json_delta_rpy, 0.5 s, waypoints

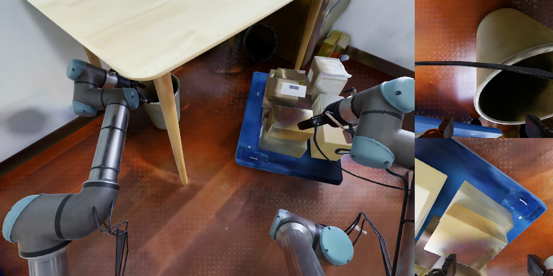R 367 -453 418, 47 -2 -88, 2 100 -1, 87. L 837 51 316, 10 -69 -72, 99 2 12, 88. Camera 81 54 992, 52 -21 -83, -37 -93 0

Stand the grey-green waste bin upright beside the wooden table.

{"left": {"position": {"x": 2.5, "y": -5.9, "z": -1.8}, "rotation": {"roll": 0.1, "pitch": 0.2, "yaw": -0.6}}}
